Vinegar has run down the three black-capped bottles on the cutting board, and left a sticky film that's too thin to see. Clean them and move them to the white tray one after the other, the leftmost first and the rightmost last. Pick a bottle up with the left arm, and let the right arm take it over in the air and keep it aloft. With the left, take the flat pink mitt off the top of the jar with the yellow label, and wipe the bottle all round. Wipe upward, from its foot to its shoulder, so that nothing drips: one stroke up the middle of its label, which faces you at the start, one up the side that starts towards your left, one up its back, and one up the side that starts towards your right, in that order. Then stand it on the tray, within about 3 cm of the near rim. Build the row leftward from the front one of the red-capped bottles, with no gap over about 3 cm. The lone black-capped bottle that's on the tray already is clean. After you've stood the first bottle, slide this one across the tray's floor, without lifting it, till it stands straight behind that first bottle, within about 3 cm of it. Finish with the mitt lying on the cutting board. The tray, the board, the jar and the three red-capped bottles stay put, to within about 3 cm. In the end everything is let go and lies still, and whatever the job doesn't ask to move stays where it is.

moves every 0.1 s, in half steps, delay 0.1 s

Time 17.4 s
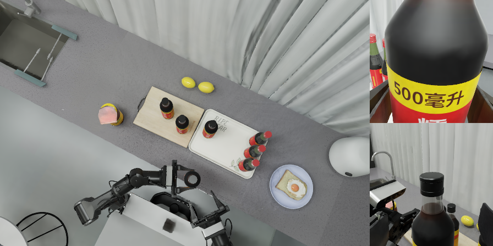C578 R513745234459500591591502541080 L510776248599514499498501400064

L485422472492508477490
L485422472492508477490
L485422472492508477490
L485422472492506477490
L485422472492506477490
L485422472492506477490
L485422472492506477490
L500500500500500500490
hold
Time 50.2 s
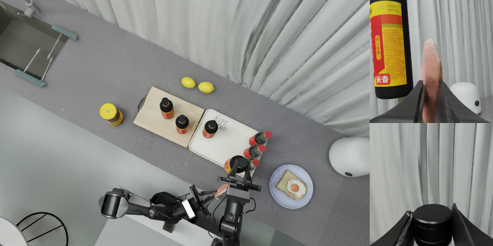C578 R549727265523494597597501477030 L535781234582460541550513414010

R505496493 L504510486506506503491
R505496493 L505510488506506503491
R503496494 L505510488506504503491
R506496495 L505510488506504503491
R506496495 L505510488506504503491
R506496495 L503510489506504503491
R505494493 L503508489506504503491
R506496495 L503508489506504503491
R506496495 L503508489506504503491
R506496495 L503508489506504503491
R506496495 L503508489506504503491
R506496495 L503508489505504504491
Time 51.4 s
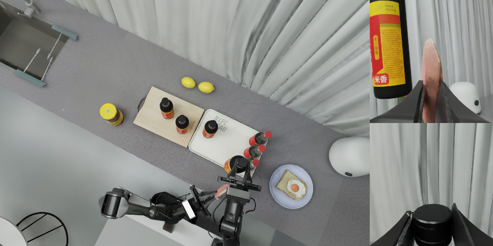C578 R550727265523494597597501477030 L535781234582460540549515414010

R506496495 L503506492
R506496495 L503504496
R504498495
hold
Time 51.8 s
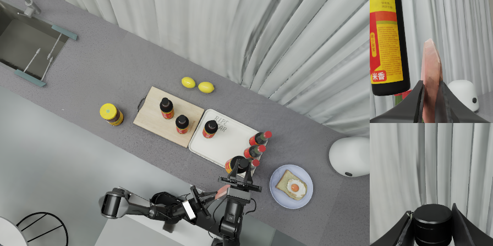C578 R550726264524494597597501476030 L535782233583461539548516414010

hold
hold
R505504504499506503490 L511494517494494497491
R509506509499510503490 L526488536485488492491
R517508511499516503490 L549496546484484495491
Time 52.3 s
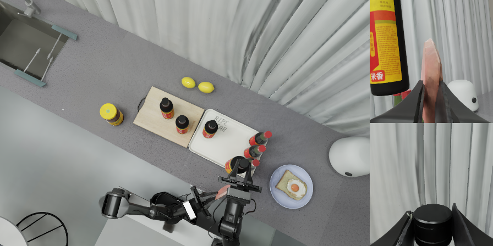C578 R551727264526494596597502474030 L537782234582461541549514414010

R524506512498520501490 L565506550486480499491
R526506511497520499490 L565512542488482502491
R530504509497522499490 L565516542490484503491
R531504507499524498490 L565514547490484503491
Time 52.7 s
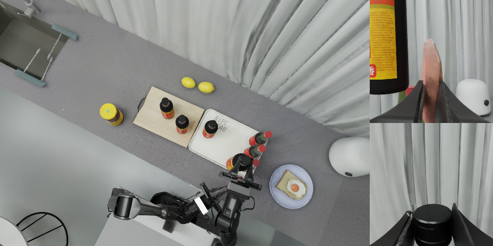C578 R554728267535495594594502465030 L549785241578464551558509419010

R529502503499522498490 L555508544492486502491
R525502500499518498490 L528500549494488501491
R523500497499516498490 L502492555496492500491
R520500494499512498490 L477478560498496496491
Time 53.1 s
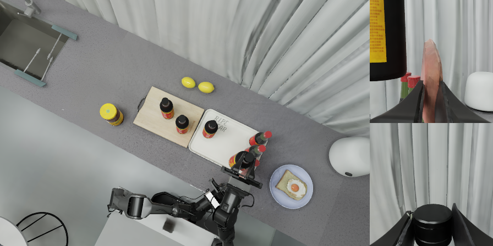C578 R556728269542494590591502458030 L556790248575468558563509423010

R518502491498510496490 L464466560498498492491
R515506490497508499490 L463434542500502479491
R513510491497508499490 L467400528503504467491
R513516491495508496490 L471378518504506460491
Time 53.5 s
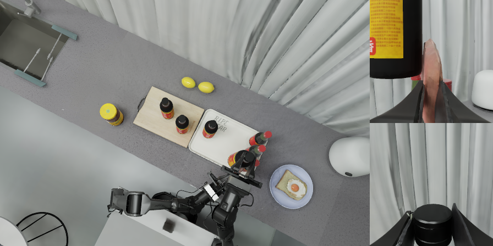C578 R556728270543494590590504458030 L555789254575466557563507422010

R517518489495510496490 L473364514505506454491
R517512484497510495490 L473370512504504457491
R518506479499510494490 L473372510504504457491
R519504476499508494490 L478380509505504459491
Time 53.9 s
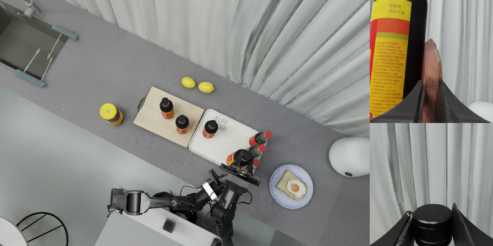C578 R556732271543496590590503457030 L555772254570451553559498419010

R521500475500508496490 L479406511503504467491
R522500477500510496490 L489422497502502474491
R522500477500510496490 L500432482501502477491
R516496476500506496490 L499452469501506484491
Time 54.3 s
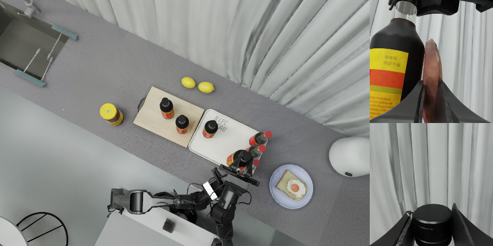C578 R555734271543496590590502457030 L556761254563441550557491418010

R507492474500500496490 L496474450499512494491
R490486469501488497490 L474500446497522504491
R475486466499478498490 L452516448497530508491
R483490473499484498490 L451502467497524504491
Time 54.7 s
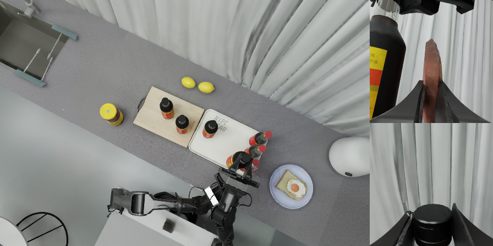C578 R552732268536495593593503464030 L556766246570444544549494413010

R477490474499480498490 L440496473496526502491
R470490473499476498490 L431504473497530504491
R472494476498478496490 L438504476497528504491
R464490474499474498490 L434508483497530504491
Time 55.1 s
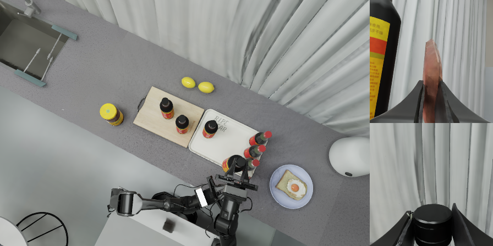C578 R547730265523495597597502477030 L548770240579448532536496407010

R458486472500470500490 L427514486498532505491
R466488477500474500490 L437510492497526504491
R459484474503470501490 L435512496498528505491
R454476468506466503490 L428516500497532506491
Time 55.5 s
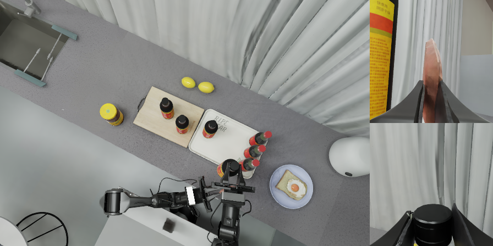C578 R541730261509497600600502491030 L539776236587454517520500402010

R463476472506474503490 L443508503495522503491
R460474471507472505490 L445508507495524503491
R455472470508468507490 L443514512496526502491
R449472468505464506490 L440520518496530505491
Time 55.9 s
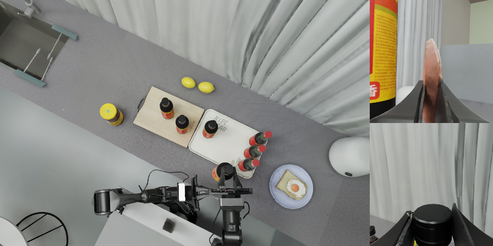C578 R536728258495497600600503505030 L530781236592460502504503400010

R446472465505462506490 L441518522496530505491
R454474468505468509490 L455502535493524499491
R458478472505472509490 L468490551491518496491
R469482480504480512490 L483472563489510492491
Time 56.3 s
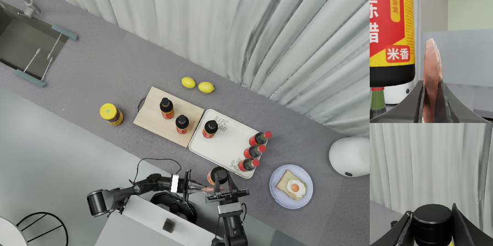C578 R530725254480497598598502520030 L522787240593467487488507401010

R476486488504484512490 L497456572485502488491
R484494490503488510490 L502428564476500485491
R487500493503490510490 L501404558467498481491
R486504494499490512490 L498414553468494483491
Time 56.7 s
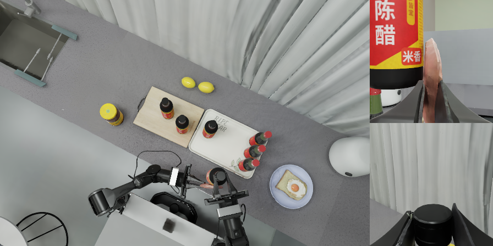C578 R529724252479494597598500521030 L522781242591465479480506402010

R484512495498490513490 L497410549466494482491
R483516498498490513490 L498404548464494483491
R483518498498490513490 L497398547463494481491
R485518497498490513490 L495392541461494482491
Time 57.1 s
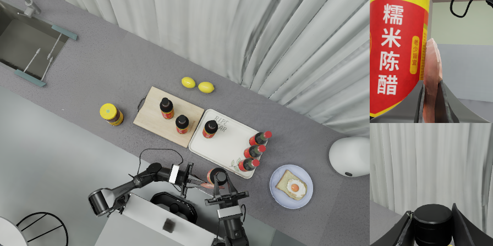C578 R530726253479494598598500521030 L523770242588459478476499403010

R484514495498490513490 L493388538458496481491
R483506493500488513490 L491412539462494484491
R483500493501488515490 L485432519464494487492
R484496490503490514490 L481446499468496490492
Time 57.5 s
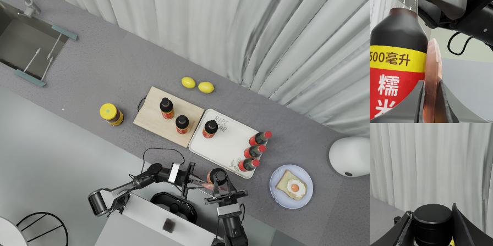C578 R529730253478497598598501522030 L522759241586453481475493403009

R488496490503492514490 L457456500462492488492
R494498492505494513490 L434466503459492487492
R508516503502498512490 L420478529456488485492
R517532511500502513490 L417484553454486486492
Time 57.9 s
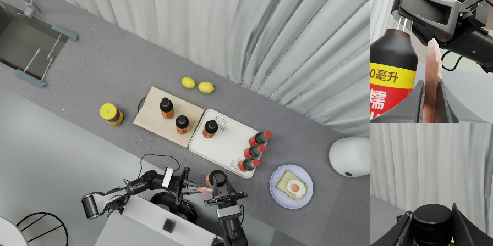C578 R530731251479496598598502521030 L514755238585448489477482404009

R523542517499506512490 L420490567454484486492
R527550526499508512490 L423496577456482485492
R530552532502510512490 L427500584456482485492
R535554536504512512490 L428504586456482485492
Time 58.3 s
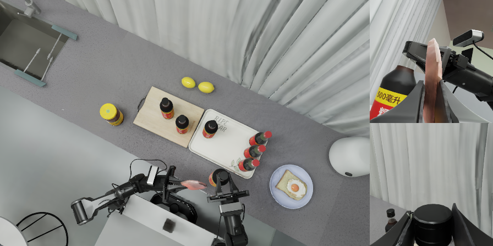C578 R535741255486499599599503514030 L501755245583444505485469406009

R522532525507508512490 L451500566465488485492
R525532525508510511490 L452502568467486484492
R527532526511512512490 L447506575467482484492
R533542532514514513490 L434510585464480483492
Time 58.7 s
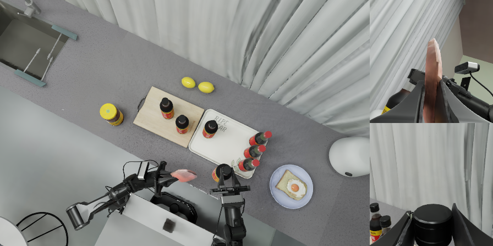C578 R540750260493499600600503507030 L493757252579442518491459409009

R524528524511510512490 L452506568469486485492
R525530525513510511490 L452508568468486483492
R529536530516512510490 L446512574468482483492
R535544536519516510490 L436516581467478481492
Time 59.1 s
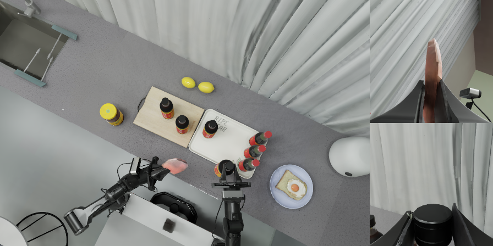C578 R543757264499494600600503501030 L485759261575441531497450413009

R540554542516516510490 L431518584466478479492
R545558542514518509490 L429520585466478479492
R544552536514516509490 L432520581469478480492
R545550533511516508490 L432522581469478480492
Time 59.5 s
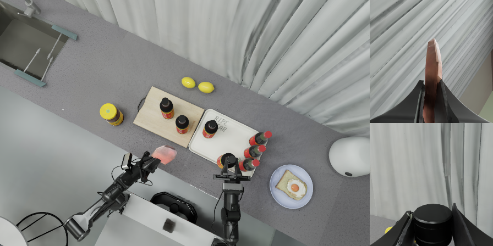C578 R548770272506491599600503494030 L475762271566442548505440420009

R545546530509516509490 L431524579470478477492
R545538526507516510490 L434526576471478479492
R537518514507512510490 L450518560476484481492
R528498501509508509490 L455514551479486482492
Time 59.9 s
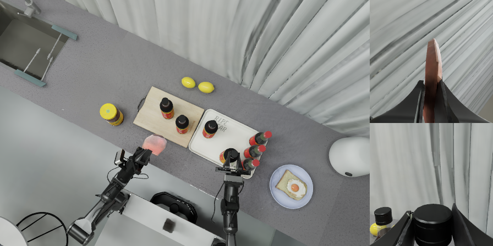C578 R553781278512493599599503488030 L466766280557444560511432427009

R520480492511506508490 L457514547480488483492
R516472487513506507490 L459516546480488483492
R514472488512506505490 L464516544482488482492
R514474488512506505490 L469514539484490483492
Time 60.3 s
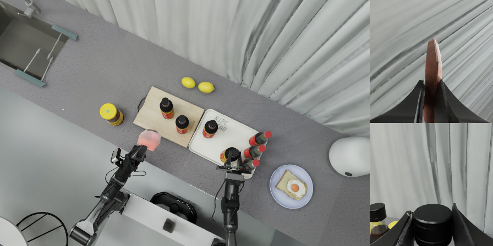C578 R554782278513493599599503487030 L462767283553446566512428432009

R514474488510504506490 L468512537485490485492
R512476489511504508490 L471510535486490487492
R512476489511504508490 L473510535486492487492
R512476489510504506490 L473512535486492487492
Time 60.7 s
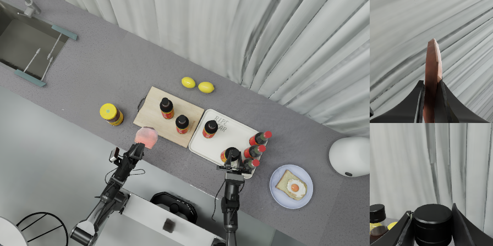C578 R554782278513492599599503487030 L459769286549447569513426434009

R512476489510504506490 L474510532488492486492
R512476489510504506490 L478508527489494488492
R512478489510506506490 L484506524491496487492
R514476488510506506490 L484504522491496487492
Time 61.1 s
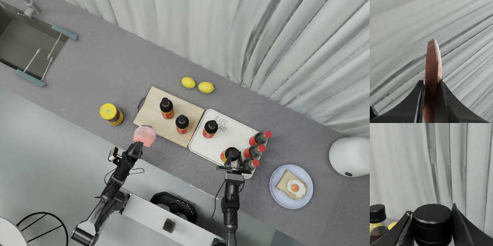C578 R554782278513492599599503487030 L457769287548448571514425436009

R512476489510504506490 L484504522491496487492
R512478489509504509490 L486504521492498489492
R512478489509504509490 L488504520492498489492
R512478489508504507490 L488502520492498489492
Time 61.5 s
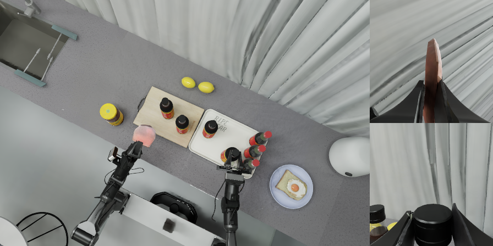C578 R554782278513492599599503487030 L457770287547448571513424436009

R512478489508504507490 L488504520493496490492
R512478489508504507490 L488504520493496490492
R512478489510504506490 L488502520494496489492
R512478489508504507490 L488502520493498488492
R511478490508504507490 L488502520493498488492
R511478490508504507490 L488502520493498488492
R511478490508504507490 L488502520494496489492
R511478490509504504490 L488502520494496489492
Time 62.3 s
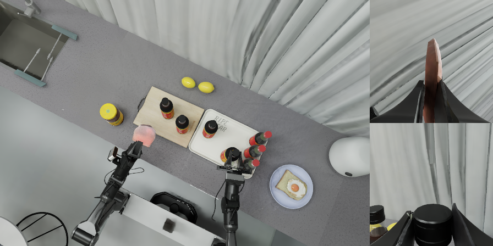C578 R554782278514492599599504487030 L457770287547448572513424436009

R509478491509504504490 L488502520494496489492
R509478491509504504490 L488502520493498488492
R508478489509504504490 L487502518493498488492
R508480489509504504490 L488502520494496489492
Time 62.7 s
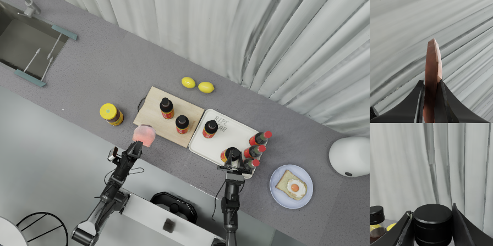C578 R554781278514492599599504486030 L457770287547448572513424436009

R508480489507502505490 L488502520494496489492
R506480490507502505490 L487502518494496489492
R506482490507502505490 L487500518494498489492
R506482490506502503490 L488502520494498489492
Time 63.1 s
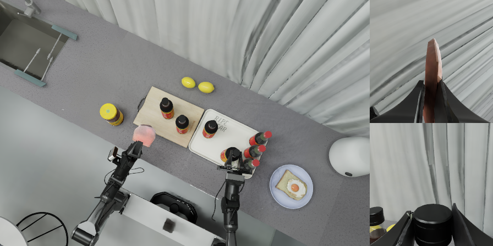C578 R554781278514491599599505486030 L457770287547449572513424437009

R506482490506502503490 L487500518493496488492
R508480489506502503490 L489500517493496488492
R506482490506502503490 L490500519494498489492
R506482490506502503490 L488500520494496489492
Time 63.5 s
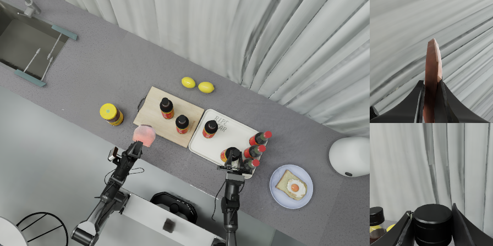C578 R554781278514491599599505486030 L457770287547449572513424437009

R508482489506502503490 L488502520494496489492
R506482490506502503490 L489500517494498489492
R506482490506504503490 L488500520493498488492
R517498489506504503490 L464514535487490484492
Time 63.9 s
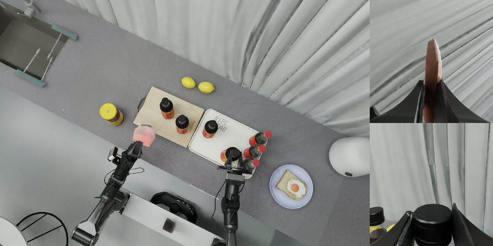C578 R554781278514491599599505486030 L457770287547449572513424437009

R525514487505504502490 L440526550480482479492
R530522484505504502490 L431532557477478478492
R528524485503504501490 L423538561474476476492
R527524486504504500490 L420540563473476474492
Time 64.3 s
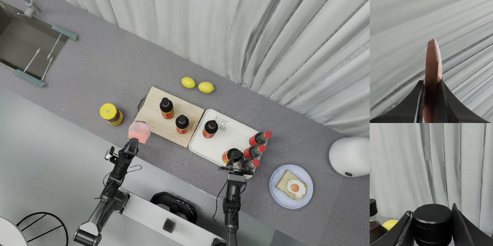C578 R558787277515493599599503485030 L449774293538452579516419444009

R523518488505504502490 L423542561474478473492
R519516490506504503490 L423544563473478471492
R516514492506504503490 L422548566473476471492
R515514494506504503490 L422550566474476473492
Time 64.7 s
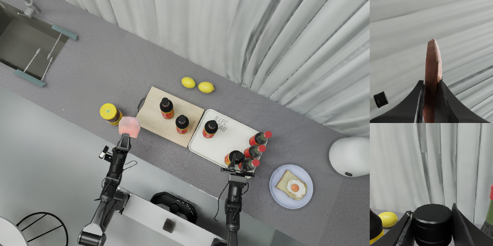C578 R560792276516494599599502484030 L438778299524458587514412454009

R514520497503504505490 L419554565473476474492
R512526498498504505490 L417554562474476473492
R511530499497504506490 L417556562475476475492
R510544502490504507490 L414554556477474474492
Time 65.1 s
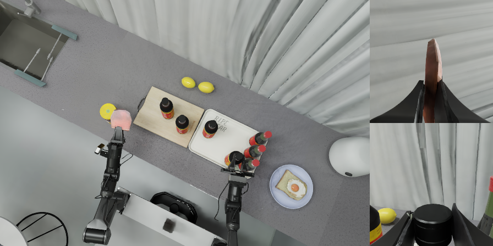C578 R560795276516494599599502484030 L428787308510470595512406469009

R511558503486504507490 L413552553479474473492
R512574505480504508490 L412550548480474474492
R512576505478504509490 L414554543480474474492
R512580505475504509490 L418554541480474474492
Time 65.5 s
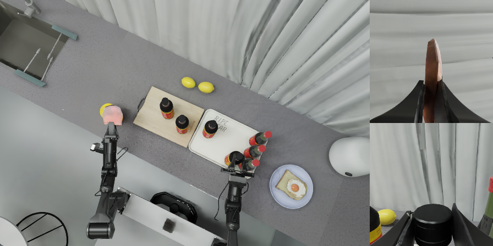C578 R560795276516493598599502484030 L416797314497483598507402483009

R512582505475504509490 L431542532486478478492
R513580502475504509528 L448542525488482481492
R514578501476504506528 L462544522489486483492
R511570490475504509523 L471540518490490485492
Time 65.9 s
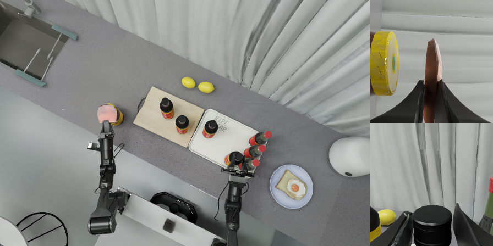C578 R561794276516492598599502484053 L410805318489493599503400494009

R503566480473502510505 L475536513493492488492
R498554467469502510500 L481524510496492488492
R498552462464502510500 L484514508500494487492
R489544483455498505500 L480504506502492490538
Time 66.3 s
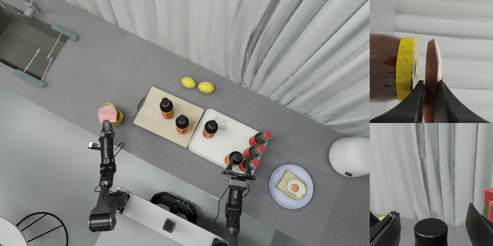C578 R560788270516490598599502484058 L409809319488498599501400499009

R483536507449494502500 L478502505502492495538
R472540537442490501500 L480504497502492495527
R460552557440488502500 L483504489503492492507
R458568565441488504500 L487502484502494490500
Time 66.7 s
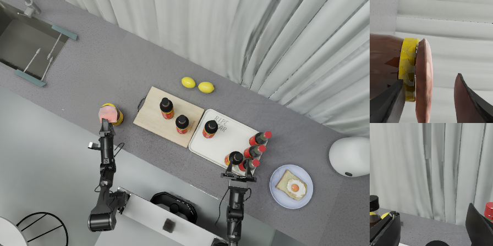C578 R555777272511500599599495489058 L409811318488500599501400500046

R455592573437488508508 L489496474504494491500
R451602578435488509508 L490496464505494493500
R447604575436488511500 L490496460503494494500
R441608572434486512500 L497498468504498498500
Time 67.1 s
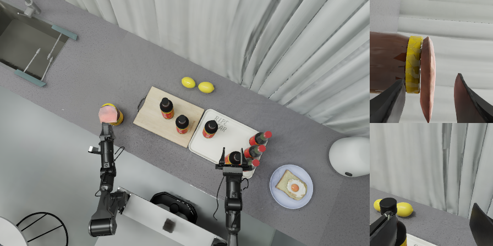C578 R547776284504517598600494497065 L409811312488499599501400499046

R438612567432486513500 L506500477502500504500
R442610553437488513500 L506500486503500505500
R437620544437488513500 L517500498503504514500
R435624539435488514500 L524498508504508520500
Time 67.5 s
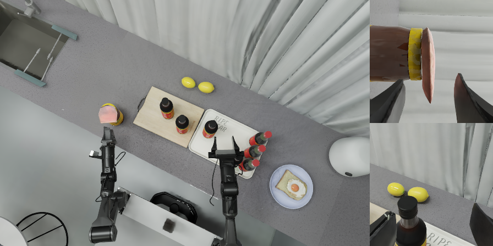C578 R539780295497535593600497504065 L412811308491499600507400500046

R442618528441488513500 L522498511505508518500
R461606507452492512500 L529496516506510524540
R475588491462494509500 L538500521506512529540
R483574484468496508500 L545502526507514535538
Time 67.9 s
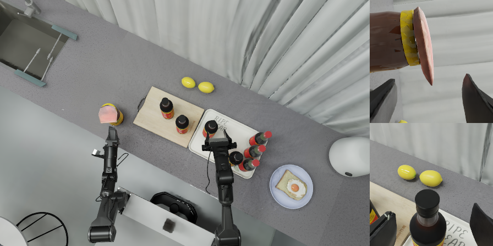C578 R534786300493547588600501508065 L419812309501498600524403497080

R484568483470496507500 L546500528508516537519
R486570482470496507500 L546496528510516536507
R487572484470496507500 L549492529510516536500
R485574485470496507500 L549492529512516536500
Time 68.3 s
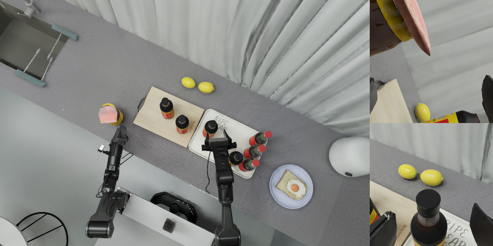C578 R533785300493547588600501508065 L429814311515498599547412491098

R484574483471496506500 L546492528512516536500
R484574483471496506500 L546492528513516534500
R486572482471496506500 L547492529513516534500
R487572484471496506500 L547492529513516534500
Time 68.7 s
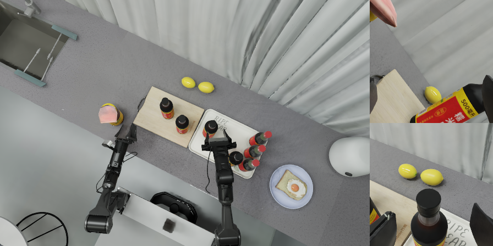C578 R533786300493548588600501508065 L438815314528499596565427480098

R487572484471496506500 L547492529515514533500
R484572483471496506500 L547494529515514533500
R484572483471496506500 L547496529515514533500
R486572482471496506500 L546496528515516533500
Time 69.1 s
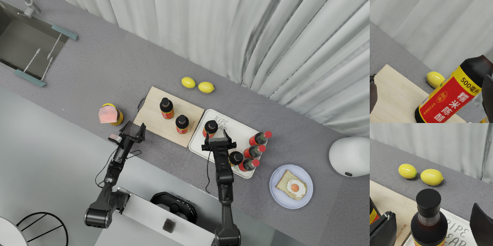C578 R533786300493548588600501508065 L447816316540501592578447467098

R487572484471496506500 L546500528515516533500
R487572484471496506500 L546504528513516534500
R484572483471496506500 L548506527513514534500
R484572483471496506500 L543506525514514531500
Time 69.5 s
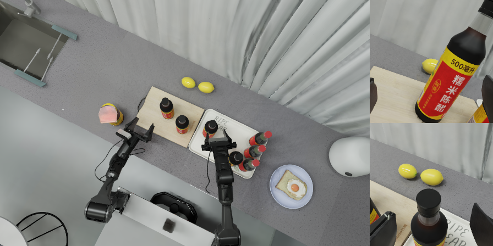C578 R533786300493548588600501508065 L456819318552506585583471452098

R484572483471496506500 L535504524513510525500
R487572484471496506500 L528502524510508519500
R487572484471496506500 L516496521505502506500
R489562483473496505500 L512494519504500503500
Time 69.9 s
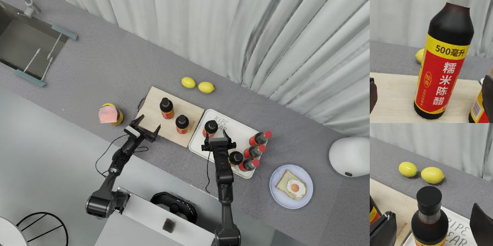C578 R533787300492549587600502508065 L462821320558511580581489443098

R490558485475498504500 L510494519503500501500
R490556485477498503500 L510494519504500503500
R491554487479498502500 L510494519504500503500
R491554487479498502500 L510494519504498503500
